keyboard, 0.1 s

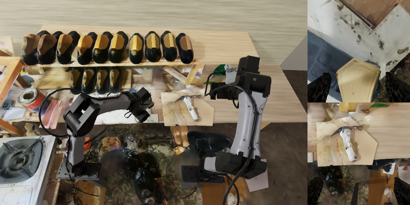R 311 593 433, -1 88 48, 100 2 -3, 94. L -55 887 478, 18 97 19, 69 1 -72, 70. Camera 917, 2 84 54, 100 -2 0

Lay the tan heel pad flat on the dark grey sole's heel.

L> a2 r11 w4 k1 q1 x1
